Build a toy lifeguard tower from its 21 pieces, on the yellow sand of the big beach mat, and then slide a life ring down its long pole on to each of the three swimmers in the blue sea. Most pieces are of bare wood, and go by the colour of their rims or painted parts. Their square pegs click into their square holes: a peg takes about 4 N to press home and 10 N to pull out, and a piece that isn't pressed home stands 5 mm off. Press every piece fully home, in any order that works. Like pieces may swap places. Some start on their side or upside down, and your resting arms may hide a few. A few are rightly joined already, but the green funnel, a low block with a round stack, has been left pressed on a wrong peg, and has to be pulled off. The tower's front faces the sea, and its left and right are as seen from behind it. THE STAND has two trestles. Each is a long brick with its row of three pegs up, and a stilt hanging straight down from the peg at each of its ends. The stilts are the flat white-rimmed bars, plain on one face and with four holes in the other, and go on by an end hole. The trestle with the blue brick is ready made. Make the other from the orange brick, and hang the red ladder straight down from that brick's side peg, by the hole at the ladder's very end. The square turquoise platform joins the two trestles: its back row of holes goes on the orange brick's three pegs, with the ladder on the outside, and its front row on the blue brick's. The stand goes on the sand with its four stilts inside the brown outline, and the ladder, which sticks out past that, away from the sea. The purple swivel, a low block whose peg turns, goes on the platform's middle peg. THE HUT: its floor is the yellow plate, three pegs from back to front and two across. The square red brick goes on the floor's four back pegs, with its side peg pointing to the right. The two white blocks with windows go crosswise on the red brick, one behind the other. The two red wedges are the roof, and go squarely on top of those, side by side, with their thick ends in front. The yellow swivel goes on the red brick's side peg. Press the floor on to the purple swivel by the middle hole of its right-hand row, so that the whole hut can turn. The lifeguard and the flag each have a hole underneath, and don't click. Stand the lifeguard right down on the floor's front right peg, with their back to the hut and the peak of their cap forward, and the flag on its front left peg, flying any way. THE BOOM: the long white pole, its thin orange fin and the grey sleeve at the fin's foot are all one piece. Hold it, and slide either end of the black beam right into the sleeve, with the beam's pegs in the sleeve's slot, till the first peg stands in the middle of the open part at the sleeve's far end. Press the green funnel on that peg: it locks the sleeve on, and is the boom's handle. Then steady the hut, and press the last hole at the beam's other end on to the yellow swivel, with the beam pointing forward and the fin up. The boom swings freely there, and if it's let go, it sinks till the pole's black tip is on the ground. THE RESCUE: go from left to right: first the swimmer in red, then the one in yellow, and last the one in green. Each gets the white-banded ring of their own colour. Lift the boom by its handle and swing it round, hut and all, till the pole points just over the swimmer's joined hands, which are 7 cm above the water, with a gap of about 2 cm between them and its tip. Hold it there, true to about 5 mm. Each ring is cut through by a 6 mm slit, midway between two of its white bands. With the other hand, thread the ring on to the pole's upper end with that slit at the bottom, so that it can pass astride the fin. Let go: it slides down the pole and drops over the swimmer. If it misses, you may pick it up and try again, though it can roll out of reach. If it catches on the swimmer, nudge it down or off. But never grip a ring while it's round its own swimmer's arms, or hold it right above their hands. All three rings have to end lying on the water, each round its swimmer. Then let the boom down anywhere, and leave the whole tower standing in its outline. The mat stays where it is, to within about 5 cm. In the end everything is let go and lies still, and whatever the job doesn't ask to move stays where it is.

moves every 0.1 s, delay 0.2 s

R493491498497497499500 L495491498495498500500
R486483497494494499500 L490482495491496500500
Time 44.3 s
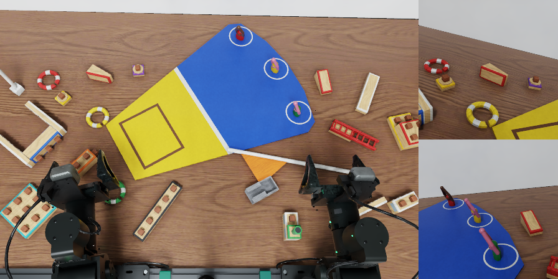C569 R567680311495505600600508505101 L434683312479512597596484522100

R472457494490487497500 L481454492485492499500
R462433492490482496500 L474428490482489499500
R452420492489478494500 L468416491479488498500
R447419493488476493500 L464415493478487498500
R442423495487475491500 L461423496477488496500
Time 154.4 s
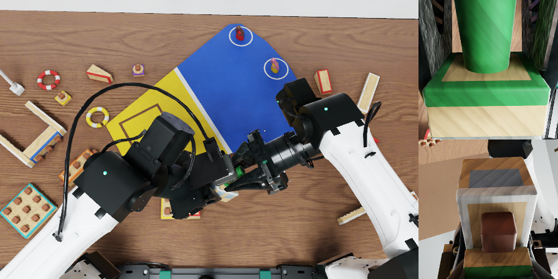C569 R507657292414537465529479407031 L507668288564577504529481406031

R507487511503504506490 L471533490494496513490
R506487511503504506490 L472533491494496513490
R509486512504504506490 L471534490495496513490
R511486513503504505490 L470535489495496513490
R510487514504504505490 L470535489495497513490
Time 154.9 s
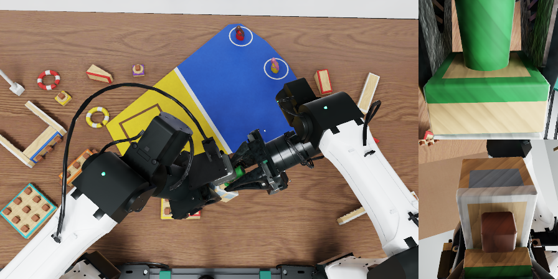C569 R507657292414536464529478407031 L507667287566575504529480406031

R509489514504504505490 L469536490495497514490
R509490513504505505490 L469537490495497515490
R509491513505505505490 L469538489495497516490
R509491512505505504490 L469538489495497516490
R509491512504505504490 L469538489495497516490
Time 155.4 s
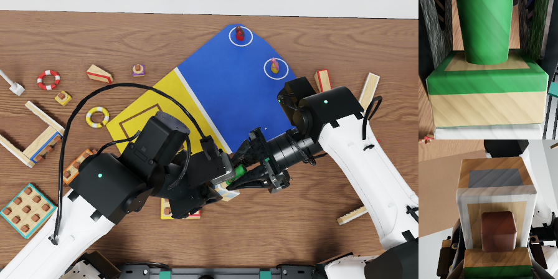C569 R508655292414535463531477407031 L507666288568573504529479406031

R509491512504505504490 L469538489495497516490
R509491512504505504490 L469538489495497516490
R507491509501505504490 L469539492495496517490
R505492505498505504490 L469540495495494518490
R505488501499506505490 L468540497496493518490
R505484497500508506490 L468540499496492518490
R503485502497504506490 L469539498496492517490
R498492499487497503490 L484520509503494509490
R497504502485498504490 L489510511504495506490
R499508502492503507490 L490509510504496505490
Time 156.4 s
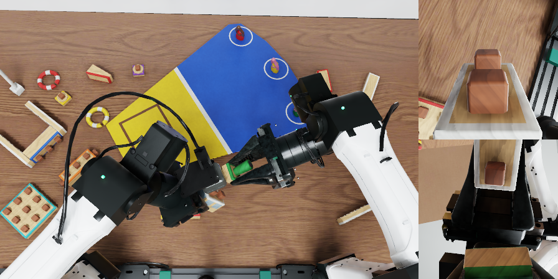C569 R509651293411533469527483405031 L501675284557582500534476409031

R500503494497502500490 L491508510504496504490
R500500488496499491490 L492508509503496504490
R500501490493499493490 L492508509503496503490
R501503494493501497490 L492507509503496503490
R501505493491501499490 L492507509503496503490
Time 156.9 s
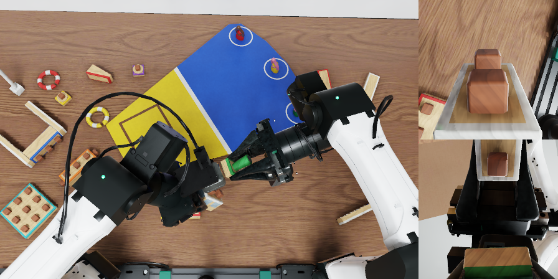C569 R509651296410531469527483405031 L500675285556583502535478409031

R501505492491500499490 L492507509503496503490
R500506491491500498490 L492507509503496503490
R500506492492500499490 L492507509503496503490
R500506492492500499490 L494506507503497503490
R500506491491500498490 L496503505503498502490
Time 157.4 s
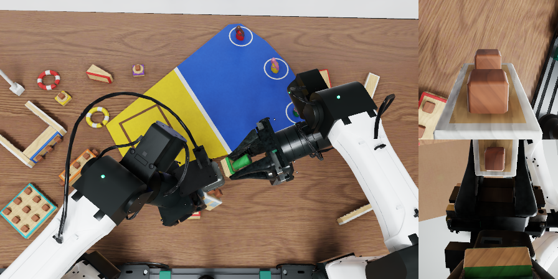C569 R509650296410531469527483405031 L499676285555583502537478410031

R500506491491500498490 L497501503
R500506491491500498490 L498500502
R500506491491500498490
R501506491491500498490
R500505493493500499490
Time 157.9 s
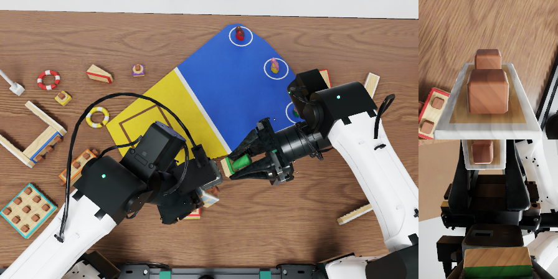C569 R509650295410531469527482405031 L498677287553585505539481410031

R500503495495500499490
R500502496496500500490
R500502496496500500490
R500502496497500500490
R500502496497500499490
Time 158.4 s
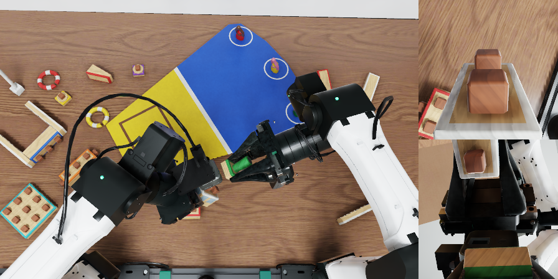C569 R509651295410530468526479406031 L498677287553584506539482410031

R500502496497500499490
R500502496497500499490
R500502496497500499490
R500502496497499499490
R500502497497499499490
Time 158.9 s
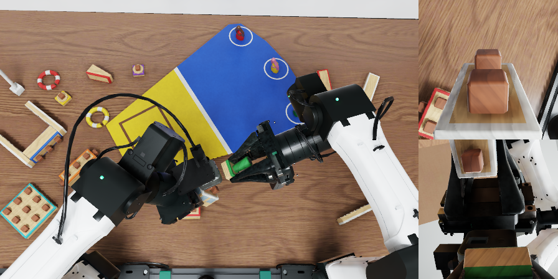C569 R509651295410530468526478406031 L498677287553584506539482410031

R500503497
R500503498
R500503498
R499503498
R504509506505500499490
R510514514512501499490
R525527530527501496490
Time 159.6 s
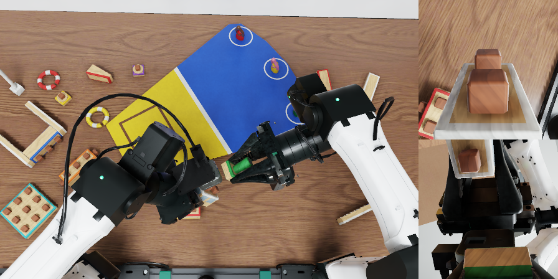C569 R509651294410530468526478406031 L498677287553584506539482410031

R538539542538500492490
R551549548546497487490
R559554549549494483490
R567554545548490479490
R572553539545487475490
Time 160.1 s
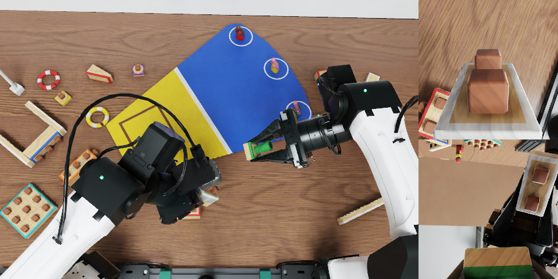C569 R522659308411545488520515403031 L498677287553584506539482410031

R577552532541484472490
R581550526538482470490
R585548519532480468490
R587547512528479466490
R589545504522477465490
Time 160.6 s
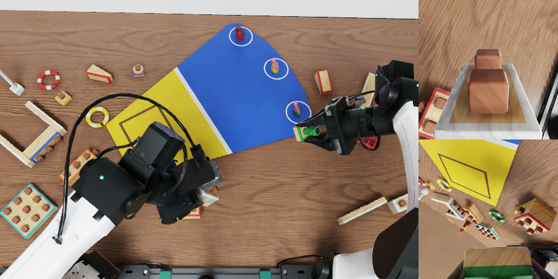C569 R552675324430570516539556426031 L498677287553584506539482410031

R590542497517476464490
R591540488512475464490
R591538482508474464490
R590535473502473465490
R588534466497473466490
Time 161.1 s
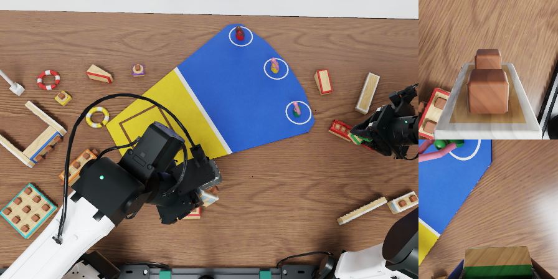C569 R589688325461587529574549454031 L498677287553584506539482410031

R585532458492472468490
R583529452489472470490
R578528444484472473490
R575526439481472475490
R569523432476472479490
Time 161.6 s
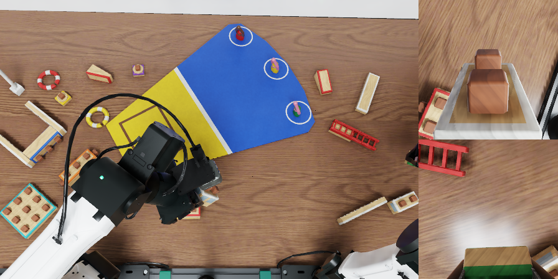C569 R624696312493597524596513476031 L498677287553584506539482410031

R564521427473473481490
R558518422471474485490
R553516419469475488490
R537521427470478496490
R524525437471481502490
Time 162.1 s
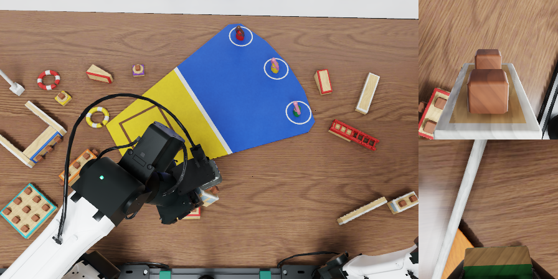C569 R652700287517598504599483501031 L498677287553584506539482410031

R508531458478485507490
R500533473483489510490
R495530483488493510490
R494526487490496508490
R495517489492498505490
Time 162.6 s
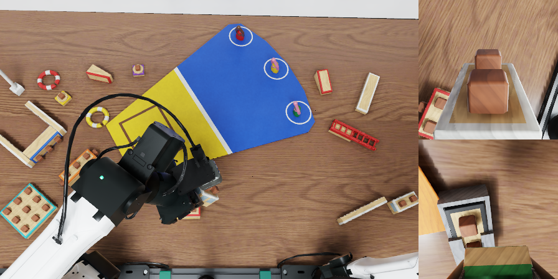C569 R660708270516597485597487522031 L498677287553584506539482410031

R496512489493498504490
R496511490494498504490
R496511491494498504490
R496511491494499503490
R496510491494499503490
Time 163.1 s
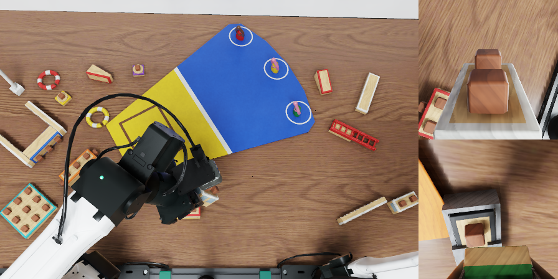C569 R659710269514598483597491524031 L498677287553584506539482410031

R496510491495499503490
R496510491495499503490
R496510491495499503490
R496510491495499503490
R496510491495499503490
R497509492495499503490
R498506494496500502490
R499502496
R499500497
